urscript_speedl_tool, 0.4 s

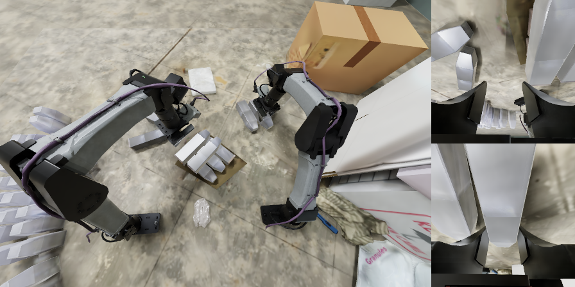R 279 576 385, -6 99 10, 89 1 45, 49. L -168 485 216, 2 100 3, 67 0 -74, 67. Camera 613, 3 93 37, 100 -3 0

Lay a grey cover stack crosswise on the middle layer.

speedl(in_tool([0.009, -0.006, -0.092, 0.01, 0.00, 0.00]), a=5) # right
rq_move(153) # right
speedl(in_tool([-0.086, -0.104, 0.035, -0.01, -0.05, 0.26]), a=5) # left
rq_move(31) # left
